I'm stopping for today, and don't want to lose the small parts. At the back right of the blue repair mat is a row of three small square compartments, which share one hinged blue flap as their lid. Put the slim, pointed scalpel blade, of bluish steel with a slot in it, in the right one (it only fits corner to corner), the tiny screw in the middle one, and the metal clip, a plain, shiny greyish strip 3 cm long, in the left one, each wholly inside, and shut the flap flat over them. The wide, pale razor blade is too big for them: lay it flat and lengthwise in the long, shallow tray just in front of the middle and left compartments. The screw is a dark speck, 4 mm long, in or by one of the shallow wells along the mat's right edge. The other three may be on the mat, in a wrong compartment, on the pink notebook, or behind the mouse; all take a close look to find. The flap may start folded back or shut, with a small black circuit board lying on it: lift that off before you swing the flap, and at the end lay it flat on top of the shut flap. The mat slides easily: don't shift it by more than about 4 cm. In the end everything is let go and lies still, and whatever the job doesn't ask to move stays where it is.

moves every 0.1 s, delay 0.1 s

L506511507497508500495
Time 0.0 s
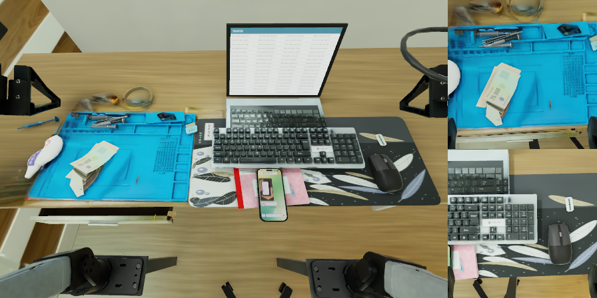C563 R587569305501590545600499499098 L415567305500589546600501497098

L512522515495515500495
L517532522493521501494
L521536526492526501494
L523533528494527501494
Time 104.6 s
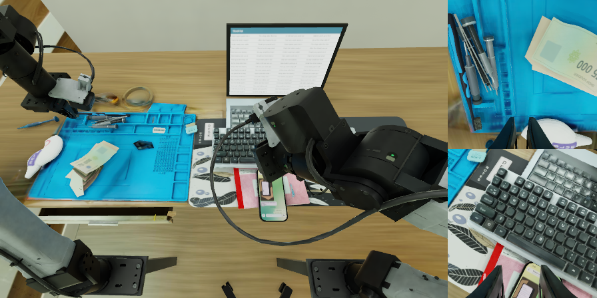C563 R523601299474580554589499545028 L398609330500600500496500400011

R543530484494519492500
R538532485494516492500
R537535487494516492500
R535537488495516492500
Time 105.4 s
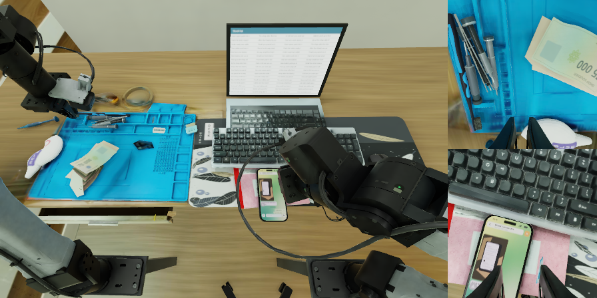C563 R540616290493588548597495524028 L398609330500600500496500400011

R523532495500511496500
R516529499503508498500
R512524501503507499500
R510522503504506500500
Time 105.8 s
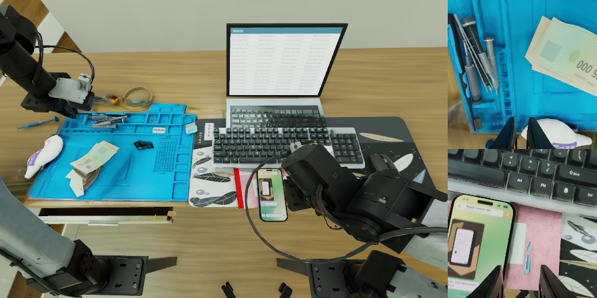C563 R544624287497589546598493519028 L398609330500600500496500400011

R507519505505505500500
R507520504505504500500
R507515503504504499500
R506512504504504499500
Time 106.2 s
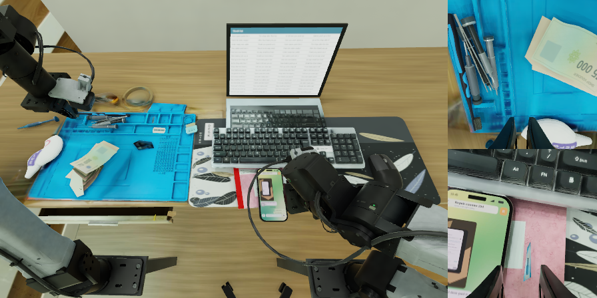C563 R544629287496588548598495517028 L398609330500600500496500400011

R507512504504504499500
R508515502503504498500
R509517501502504498500
R509516501503504498500
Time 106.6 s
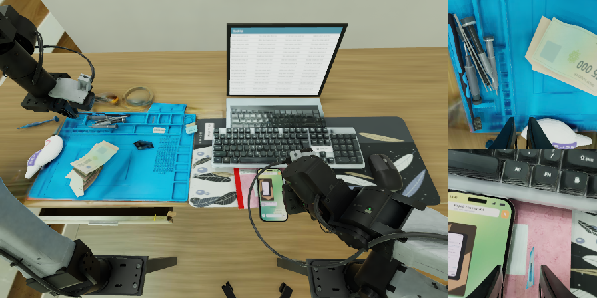C563 R544631288494587550599497517028 L398609330500600500496500400011

R509515501502503498500
R509512501502504497500
R508509501501503497500
R509509501501503497500
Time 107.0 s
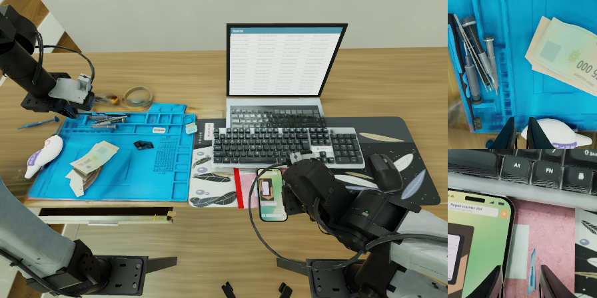C563 R544633288493586551599498516028 L398609330500600500496500400011

R510509500501503496500
R510510499500503496500
R509508499500503496500
R506505500500502497500
